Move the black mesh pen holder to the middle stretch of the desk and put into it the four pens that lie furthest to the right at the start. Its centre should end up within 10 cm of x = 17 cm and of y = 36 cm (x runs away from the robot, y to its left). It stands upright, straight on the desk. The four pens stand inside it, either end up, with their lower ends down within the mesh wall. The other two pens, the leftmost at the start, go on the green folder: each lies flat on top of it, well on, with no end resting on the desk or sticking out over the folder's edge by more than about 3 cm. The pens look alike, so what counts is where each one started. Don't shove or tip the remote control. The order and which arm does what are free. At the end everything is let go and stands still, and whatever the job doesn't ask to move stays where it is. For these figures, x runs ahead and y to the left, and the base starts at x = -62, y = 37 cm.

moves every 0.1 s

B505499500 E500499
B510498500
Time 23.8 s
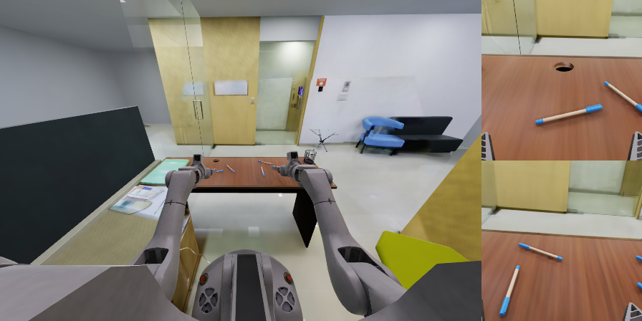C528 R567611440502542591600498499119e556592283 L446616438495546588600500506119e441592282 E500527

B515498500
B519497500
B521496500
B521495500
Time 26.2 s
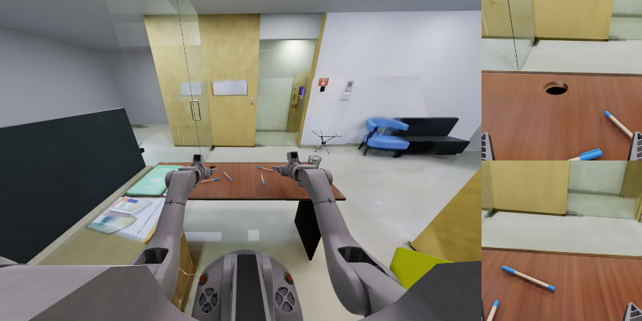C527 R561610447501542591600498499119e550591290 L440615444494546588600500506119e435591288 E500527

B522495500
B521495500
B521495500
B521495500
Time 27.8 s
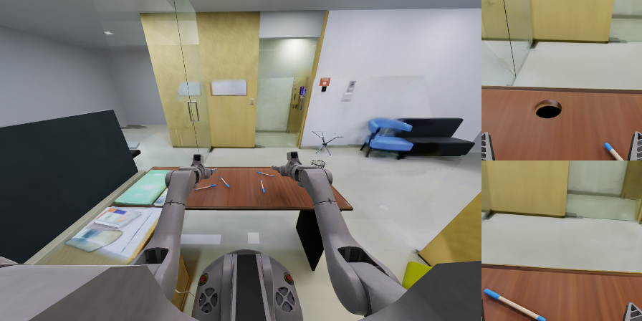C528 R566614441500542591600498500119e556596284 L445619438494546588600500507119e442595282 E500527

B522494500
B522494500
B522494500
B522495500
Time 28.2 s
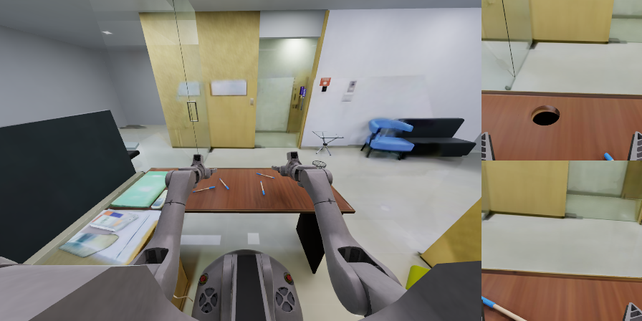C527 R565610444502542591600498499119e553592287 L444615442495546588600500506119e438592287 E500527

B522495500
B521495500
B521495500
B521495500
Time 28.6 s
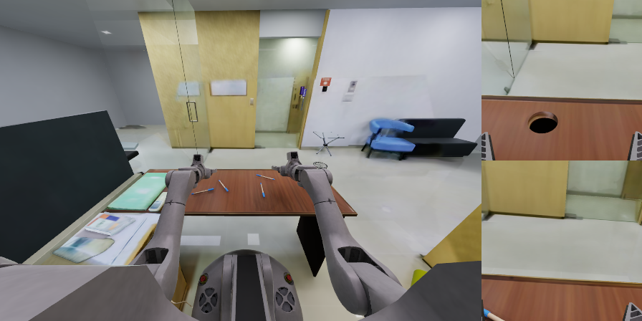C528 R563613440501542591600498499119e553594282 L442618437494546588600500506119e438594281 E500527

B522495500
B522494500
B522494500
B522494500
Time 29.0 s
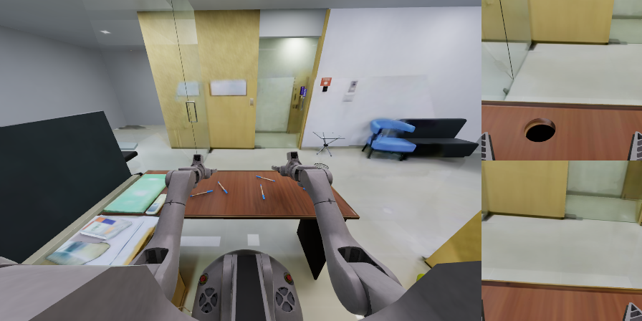C527 R565609446500542591600498500119e556591289 L444614442493546588600500507119e441591286 E500527

B522495500
B522495500
B521495500
B521495500
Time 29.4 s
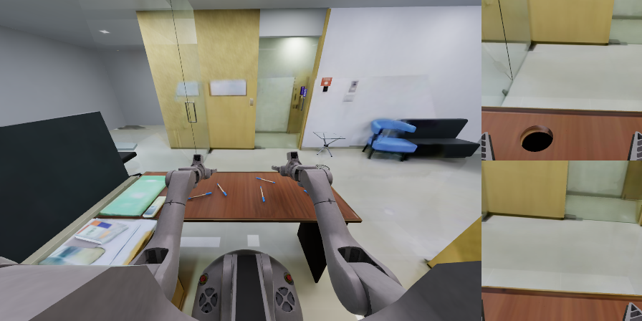C527 R563612445502542591600498498119e550593288 L442617444495546588600500505119e436593288 E500527

B521495500
B521495500
B522495500
B522494500
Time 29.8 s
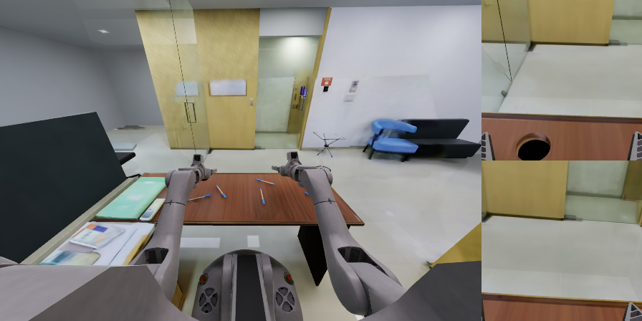C528 R566612440502542591600498499119e554594282 L445617438495546588600500506119e439594282 E500527

B522494500
B522494500
B522495500
B522495500
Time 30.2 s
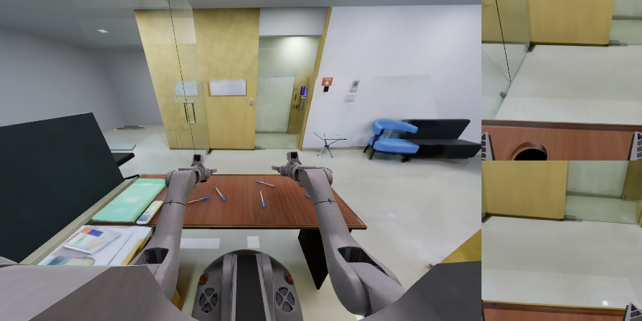C527 R563610445501542591600498499119e553592287 L442616442494546588600500507119e438592286 E500527

B522495500
B521495500
B521495500
B521495500
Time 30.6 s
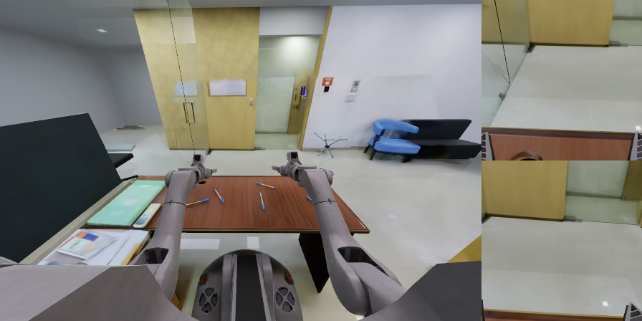C527 R566611443501542591600498500119e556592286 L445616440494546588600500507119e441592284 E500527

B521494500
B522494500
B522494500
B522495500
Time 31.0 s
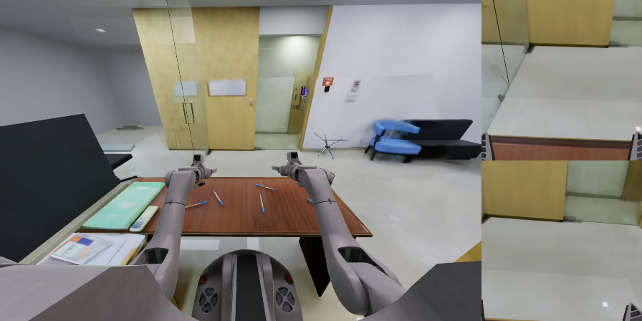C527 R564610444502542591600498498119e552591286 L443615442495546588600500505119e438591287 E500527

B522495500
B522495500
B521495500
B521495500
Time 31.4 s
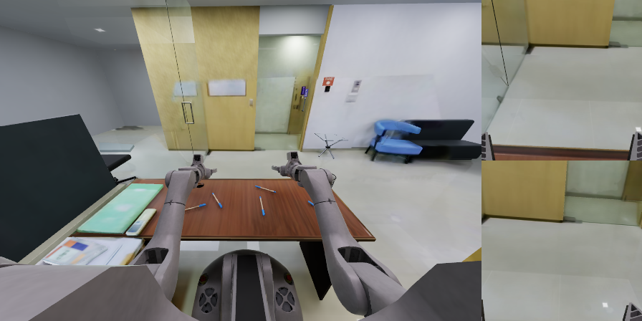C528 R566612443502542591600498499119e554593286 L444617441495546588600500506119e440593285 E500527

B521495500
B522495500
B522494500
B522494500
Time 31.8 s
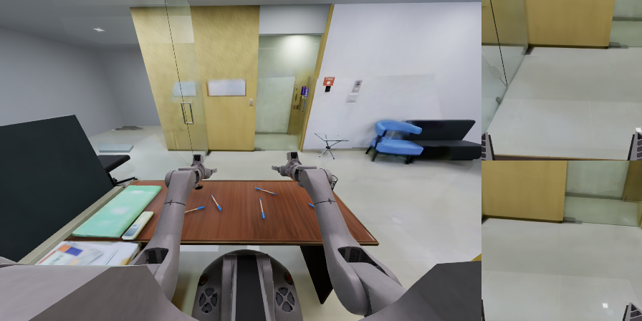C527 R566612443502542591600498498119e554593285 L445617441495546588600500505119e439593286 E500527

B522494500
B522495500
B522495500
B521495500
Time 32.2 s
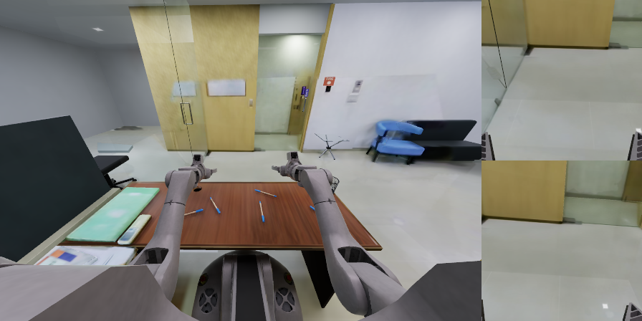C527 R567606443502542591600498498119e554588285 L446611442495546588600500505119e440588286 E500527

B521495500
B521495500
B522495500
B522495500
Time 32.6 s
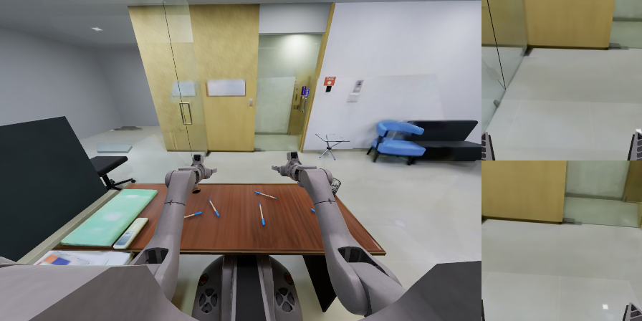C527 R562611444502542591600498499119e551593286 L441616441495546588600500506119e436592286 E500527

B522494500
B522494500
B522494500
B522495500
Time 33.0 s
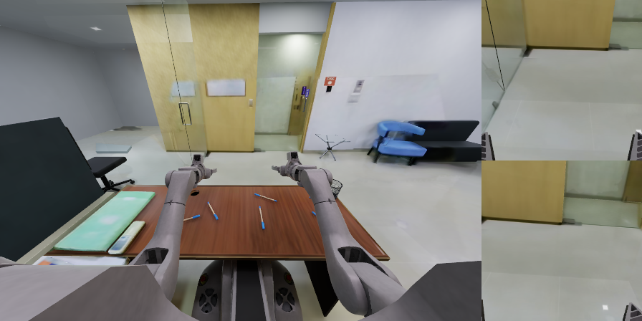C527 R569615443502542591600498499119e557596286 L448620441495546588600500506119e443596286 E500527

B522495500
B522495500
B521495500
B521495500
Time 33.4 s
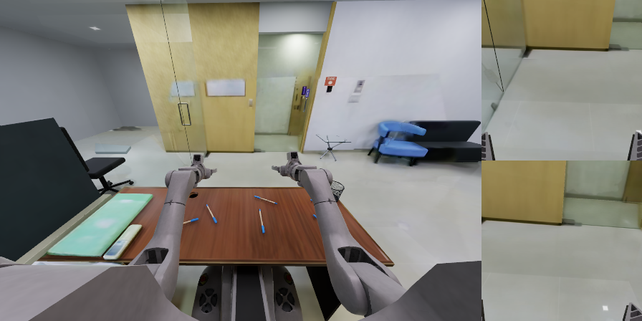C527 R563610447501542591600498500119e552591289 L442615444494546588600500507119e438591288 E500527

B521495500
B521494500
B522494500
B522494500
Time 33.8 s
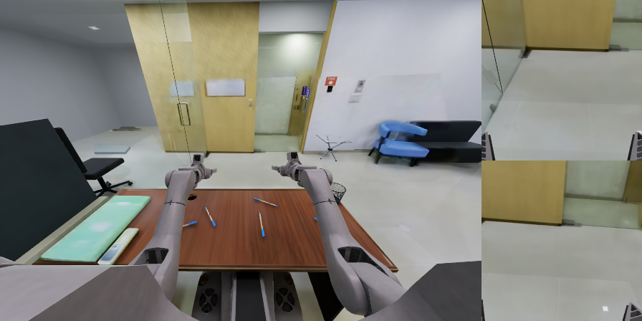C528 R570615439501542591600498499119e559596282 L449620437494546588600500506119e444596281 E500527

B517495500
B512496500
B507497500
hold
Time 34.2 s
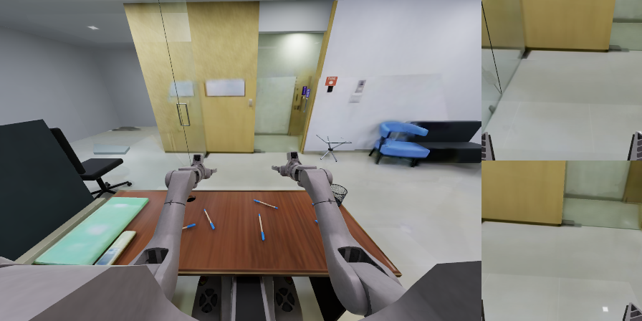C528 R566614442503542591600498497119e552595285 L445619442496546588600500504119e437595286 E500527

hold
hold
hold
R502499498500500500460 L501499494500502501460
R505498496500500500460 L502497488499505503460
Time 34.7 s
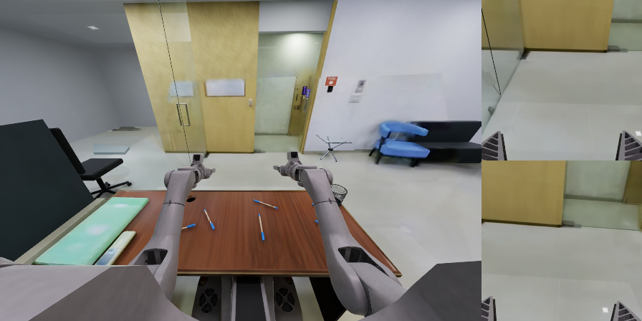C528 R566613442503542591600498497087e553595285 L446618440498546589600501502087e435594285 E500527

R510497492498499499460 L502498485498510507460
R515496489496498498474 L501499484497514509460
R518494488494496497483 L498501485497516510464
R519492488493495497500 L497501486497516511489
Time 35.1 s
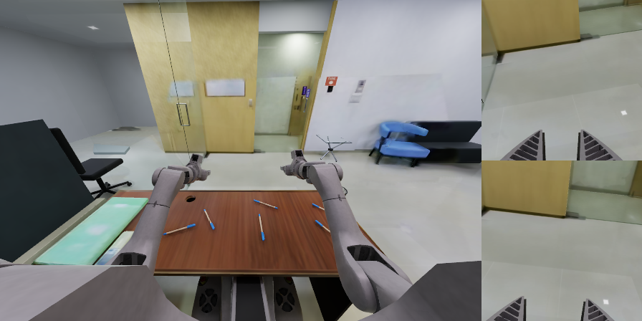C528 R571612437500548588600495502048e559594286 L447617435510550586598512482029e422591284 E500527

R521492488493495496500 L497501485497516511500
R520492488492495496500 L498500485497516511500
R520492488492495496500 L498498487497516511500
R519492488492495495500 L499497488498517511500
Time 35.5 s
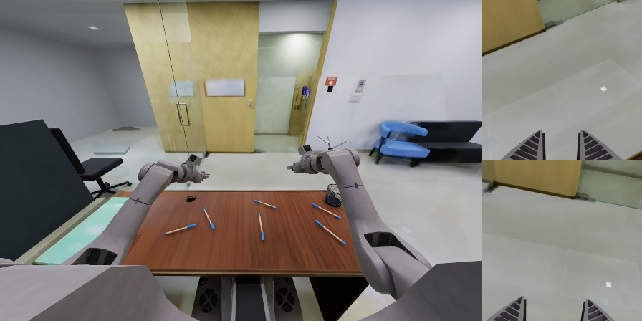C528 R579609432497557582599491510048e572591291 L448618429522556580588525458029e407583283 E500527

R519493487492495495500 L498497487498516511500
R520493487492494495500 L497499486497516511500
R521494486492494495500 L498499486497517511500
R530494486491496494500e571457505 L497499487498516510500
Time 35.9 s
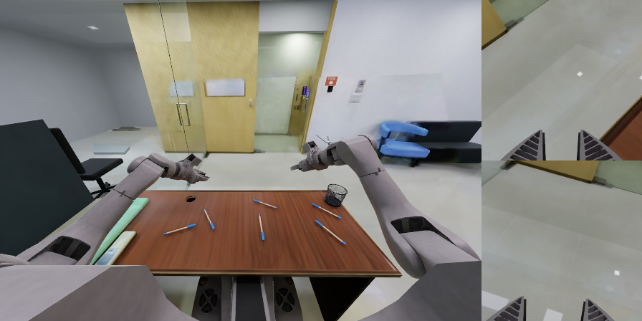C528 R581608427491566575597489522048e589582294 L449618423531563571570534438029e396571284 E500527

R534493483490496493500e563453505 L497500487498516510500
R541489484491497493500e552453504 L498500486498517511500
R539486489493497493500 L497499487498516511500
R529489489493495495500 L496499488498516511500
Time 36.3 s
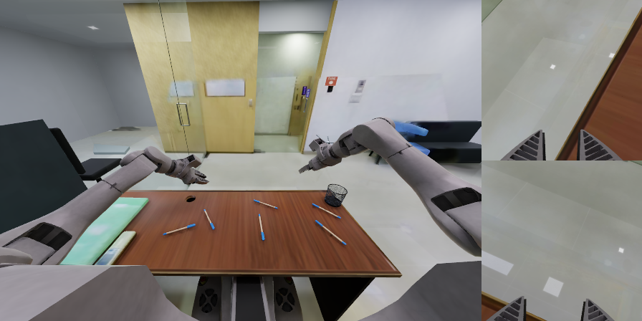C528 R592608419491576564594485531048e608566295 L450619416538571559548540422029e391561286 E500527

R526488489493495495500 L497499488498516511500
R528487490494496495500 L497498488498516511500
R527487491494496495500e522462499 L497499488498516511500
R527488491494496495500e519462499 L497499489499516510500
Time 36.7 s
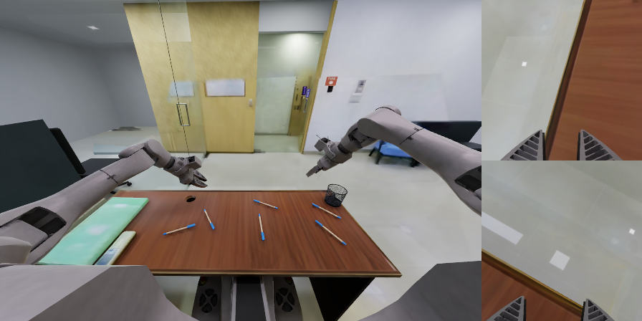C528 R600608412491585552590484540048e616553295 L450620410540579547522542412029e389553290 E500527

R526481493495495496500 L498499488499517510500
R526483493495495496500 L498500488498517511500e498475513
R523485493495495496500 L499500489498516511500e500473514
R522487493495495496500 L497494491499516510500
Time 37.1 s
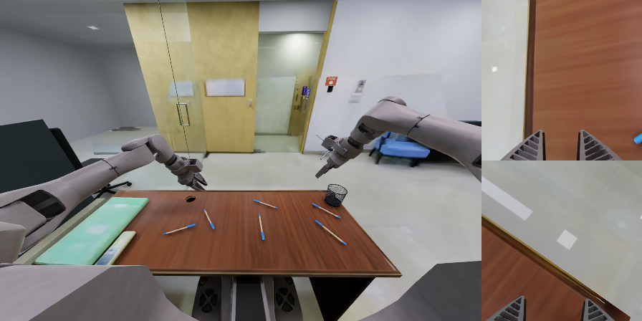C528 R609606406492590542586484549048e619543296 L451623403537586534494539408029e389545295 E500527

R520489493495495496500 L498495490499516509500
R520490492494495496500 L499499489498516510500
R519492491494494496500 L501502489498517510500e507480517
R517491493494494496500 L502501490498517510500e507476518
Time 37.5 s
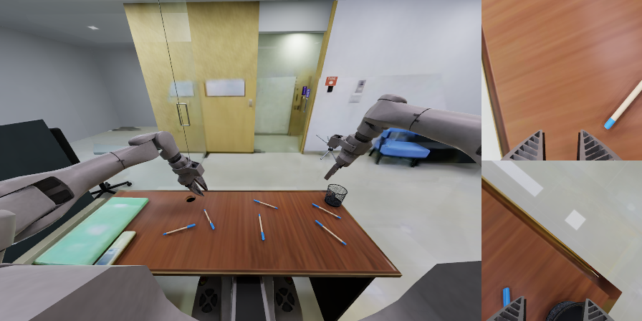C528 R617605401495595531581485557048e620537297 L451626396531593522466532411029e391539300 E500527

R517494493493494496500 L499494493499516510500
R516494493493494496500 L501495493499517509500
R515496493494494496500e497482506 L501497492498517509500
R515497492494494496500e497481506 L502495494499517509500
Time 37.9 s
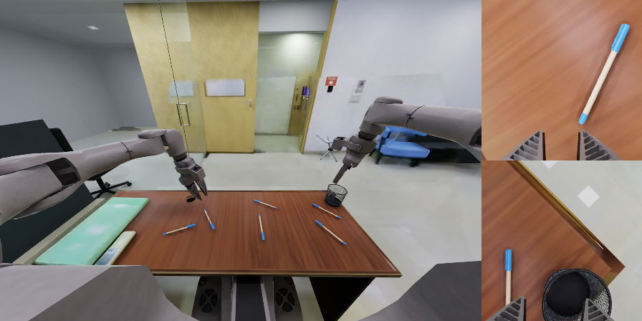C528 R624607395498598519575488565048e618532300 L451628391521597511442522421029e396530307 E500527

R513491496495494497500 L502492497500517509500
R513495495493494496500 L503495494499517510500e518471518
R514500493493494496500 L503495495499515509500
R511499496495495496500 L505493500500513506500
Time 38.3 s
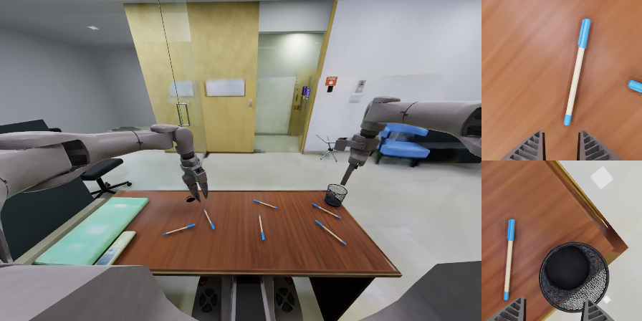C528 R630607391503600509569492572048e616528303 L451628387510599505424511436029e402520313 E500527

R507497498497496498500 L503498497499511505500
R502496500498497499500 L501499498499506504500e511485508
R502498499 L502499498500504503500e509486505
R502500499 L503498499500504502500
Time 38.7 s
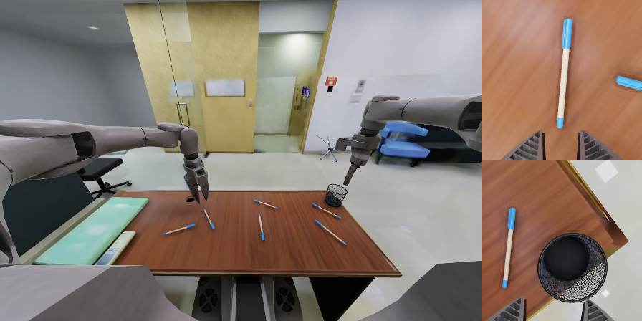C528 R632606390504600507567492574048e615524304 L451629386504600503418505443029e406516316 E500527

R503502497499499500500e501490499 L504500496500504501500
R503503496e500489499 L502503494499504502500
R503495503 L501504493499505502500e509486504
R503499500500498500500 L500504494499505503500e510483505
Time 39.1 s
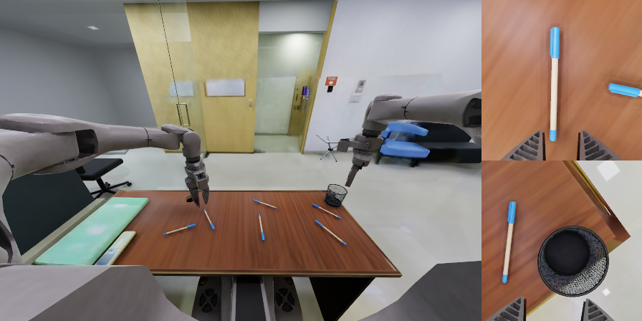C528 R634607389505600506566493574048e616522303 L451631383501600501415502447029e408514317 E500527

R502502498 L503494502501503501500
R501501498 L504496502
Re499493501 L502500498e502495501
Re499494501 L501500498
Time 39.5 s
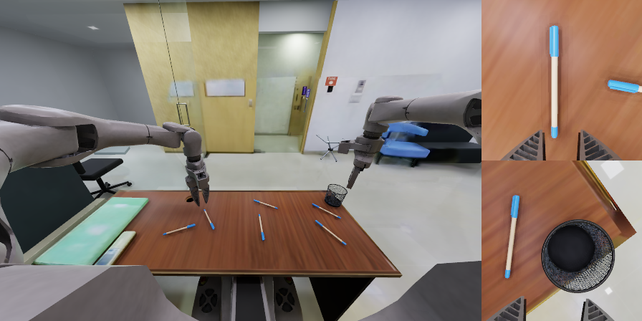C528 R635609388504600504566494575048e616521303 L451631383501600502414501449029e409511318 E500527

R499496504 L503498500
R499498503 L503499500
R501502499 L502500499
hold
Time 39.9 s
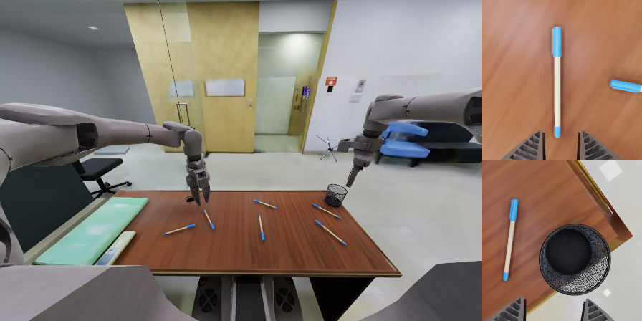C528 R634608389504600505566493575048e616521303 L452630383501600502414502449029e409511318 E500527

hold
hold
hold
hold
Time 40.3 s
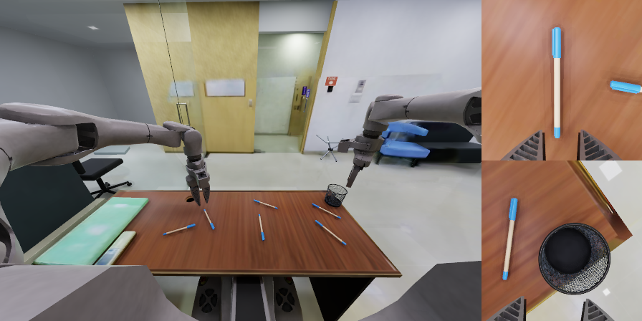C528 R635608389504600505566493575048e616521303 L452630383501600502414502449029e409511318 E500527

hold
hold
R497506500 L502506497
R493513501 L505511493
R487524500 L510517486
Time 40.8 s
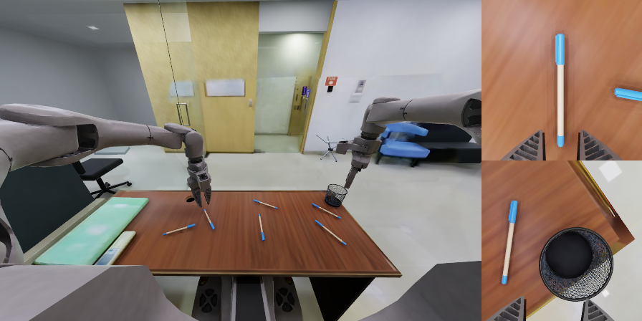C528 R633611389505600506565493576048e616522303 L454632381502600502414502449029e410511318 E500527

R483529500 L511521483e505495502
R485524498 L509517486e507492503
R490522498e497502503 L509508496
R492520500e496502504 L507511497
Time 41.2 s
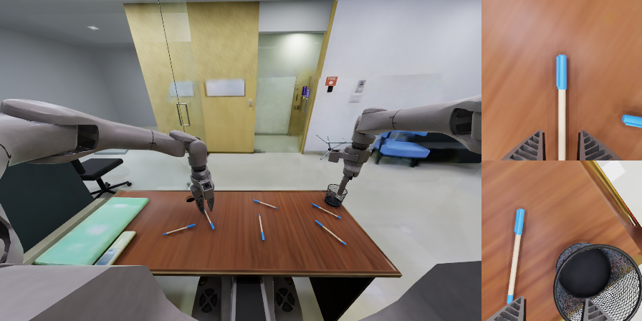C528 R627621389504600505566494575048e615524304 L458639376502600502414502449029e411510319 E500527

R495515503 L504515495
R496510501 L501511497e508497504
R497510500 L500509498e509495504
R498510501 L502504503
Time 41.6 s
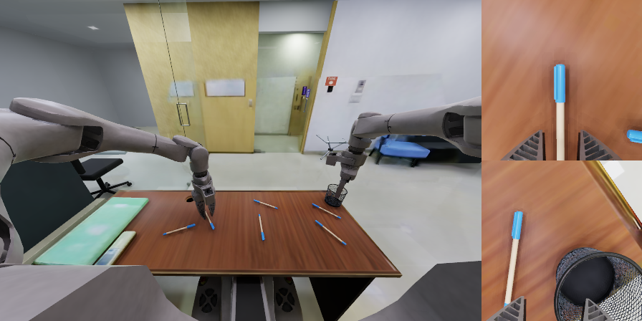C528 R626626389505600505565493575048e614526305 L459644374501600501414502449029e413510320 E500527

R498510500 L501505502
R498506501 L499505501
R498505501 L499506500
R499506501 L498507500e506498503
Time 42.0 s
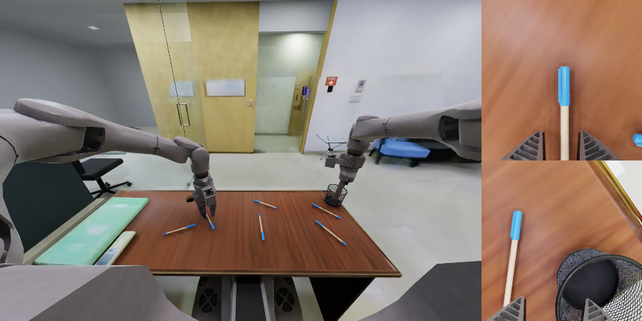C528 R626628389505600505565493575048e614527305 L459646374502600501414502449029e414510321 E500527

R499506501 L498507501e507497503
R499505501e497498503 L500502504
R499505501e497498503 L500503503
R500500503 L499503501
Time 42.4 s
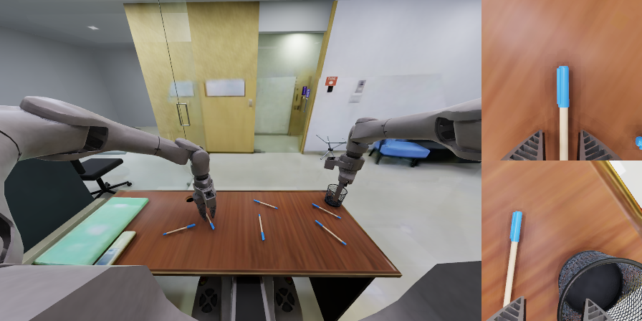C528 R626631389504600505565494575048e613527306 L459647374502600502414502449029e416510321 E500527

L499502501
L498501501
L498501501
L498501501
L498501501
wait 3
L500501500500501500489
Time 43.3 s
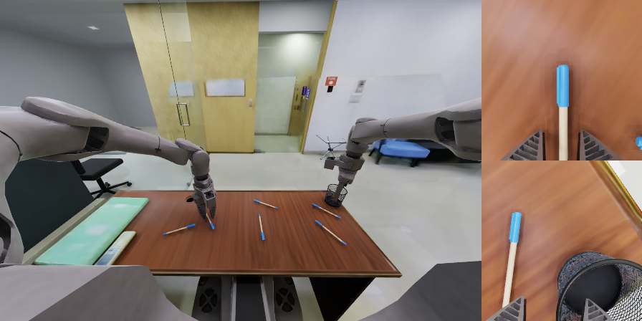C528 R626631390504600505565493575048e613527306 L459648374501600502414502449026e416510321 E500527

L500502500500501500489
R500500500500501500460 L500502500500501500484
R500500500500501500460 L500501500500500500490
R501500500500500500470
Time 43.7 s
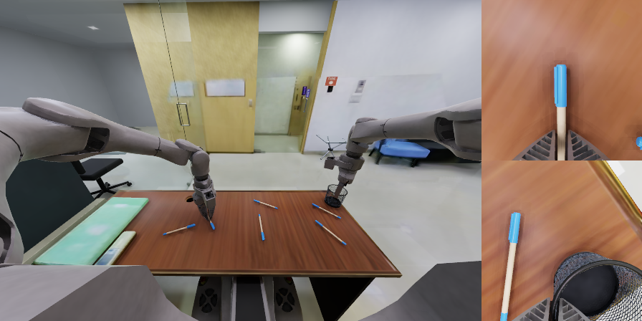C528 R626630390504600505566493575004e613527306 L459648374501600501414502449007e416510322 E500527

R500500500500500500495
hold
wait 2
R498491500 L498489500
R497482499 L496478499
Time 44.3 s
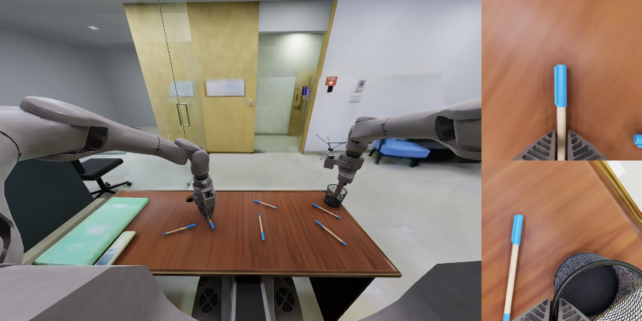C528 R624629390504600505566494575003e613526306 L458646374501600502414502449007e415509321 E500527

R487473499500496499496 L485467498500495500500
R478469498500492499496 L476461497500490500500
R474473499500487500496 L473469498501484500500
R477481498501484499496 L475478498501481499500e483481482
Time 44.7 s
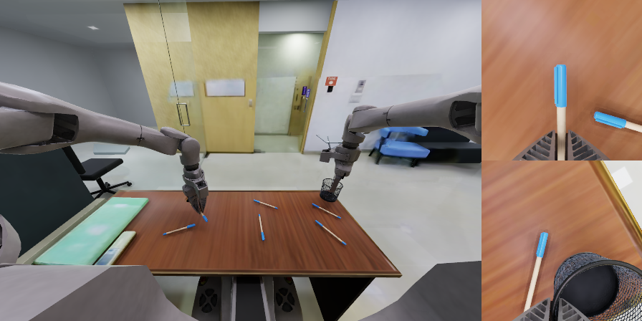C528 R615619389503600505555494583003e615519304 L449635373500600501423501436007e407503314 E500527

R474487498501482499497 L473484496500480499500e486484484
R471489498500482500497 L474481501501481499500
R469491498500483500496 L472485499501480500500
R468492497501483500497 L469488496500480500500
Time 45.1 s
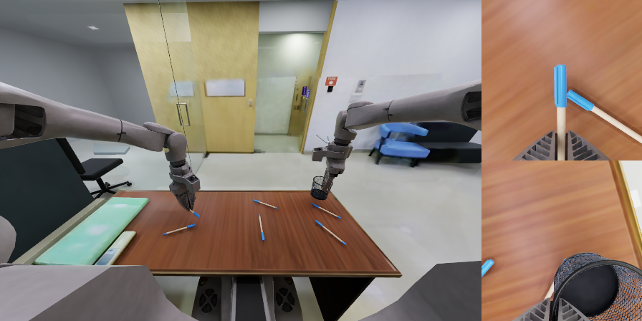C528 R603615388502600506534494594003e616515303 L437630372500600502443502418007e401499308 E500527

R466494497500482499496e497485501 L468490495500481499500
R465495497500482499497e495485503 L467491495500481499500
R474494501501488500497 L479494496500487499500e494491490
R476497499501490500497 L480495496500488499500e496491491
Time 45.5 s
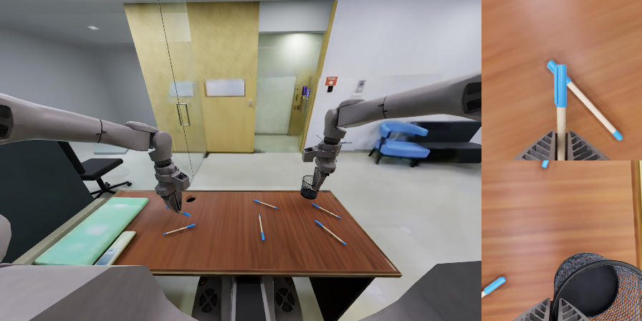C528 R591614387501600506515494599003e614512303 L425628369499600501463501407007e395498302 E500527

R470499497500487500497 L474490500501486500500
R475498497500488500497 L478493500501488500500
R474498498500488500497 L477495498500487499500
R468498499501486499497e491490507 L472496496500485499500
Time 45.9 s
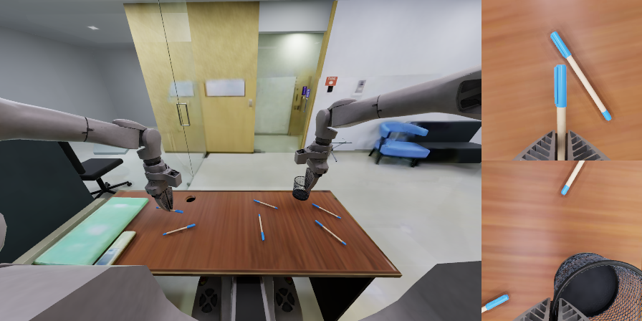C528 R580614385500600506498494600003e613510305 L414626369499600502480502402007e393497298 E500527

R472499499501488499497e491489507 L475497496500487499500
R472499497500489500497 L476497496500487499500e496496492
R467500497500487500497 L470498496500485499500e497495492
R470501497500488500497 L474494502501488500500
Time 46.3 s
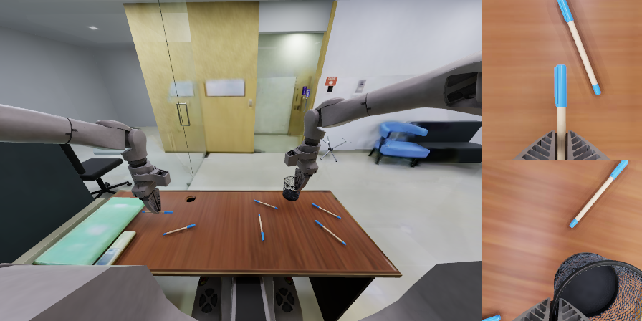C528 R568613385499600506482494598003e609507308 L402626367499600501499501400007e390497294 E500527

R470501497500488500497 L475495500501487500500
R466502497500486500497 L471498496500485499500
R470502497500488500497 L475499496500487499500
R471503497500488499497 L475499496500487499500
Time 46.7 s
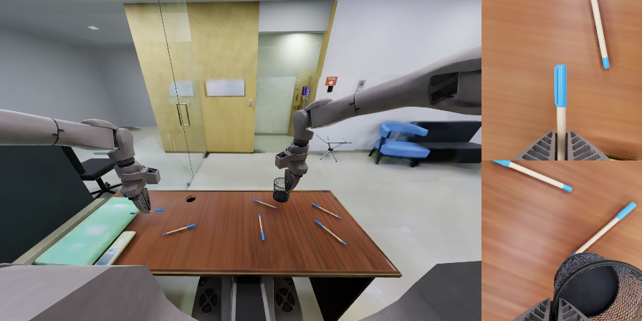C528 R556614384498600506467494594003e605507312 L391626366498600502516502401007e388497292 E500527

R467504497500486499497 L471500495500485499500e500496497
R471503497500488500497 L475500496500487499500e502494499
R472504497500488500497e485495508 L474495503501487500500
R467504498501486500497e482495510 L471498500501485500500
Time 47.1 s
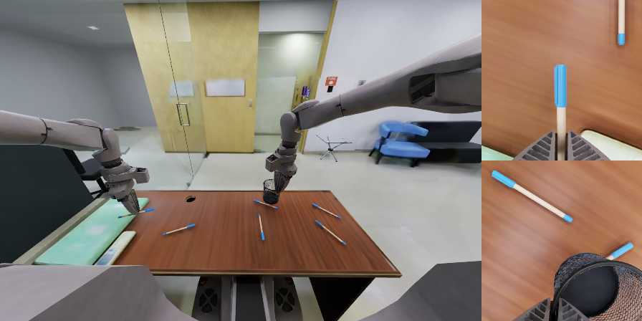C528 R544615383497600506451493587003e599506315 L380626364498600501535502406007e388497291 E500527

R472503497500489500497 L476501496500488500500
R472503497500488500497 L476502495500487499500
R467504497500485500497 L471503495500484499500
R475504497500488499497 L478502496500487499500
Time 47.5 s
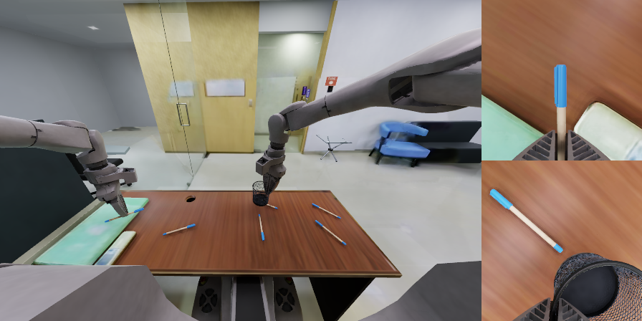C528 R532616382495600505437493578003e592507319 L368627362498600501552502415007e387499291 E500527

R475505496500488499497 L478503496500487500500
R468505496500485500497 L472503497500483499500
R476504497500489500497 L479503497500488499500
R477505497500489500497 L479504496500488500500
